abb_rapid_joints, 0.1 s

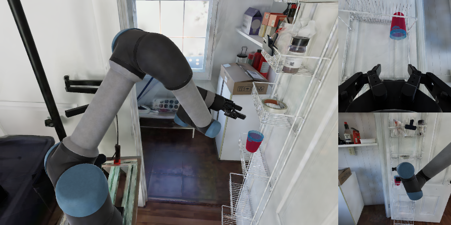R joints -141 -48 103 -206 -134 201, 576 422 171, 92 -14 -35, 15 99 -1, 69. Camera 204 -310 635, 4 85 -53, 100 -4 1
MoveAbsJ [-140.8,-48.0,103.1,-205.8,-133.9,200.6], vmax, fine, tool0;
g_MoveTo 68.9;

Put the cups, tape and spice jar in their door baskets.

MoveAbsJ [-142.4,-63.6,103.9,-176.8,-130.2,211.5], vmax, fine, tool0;
g_MoveTo 60.2;
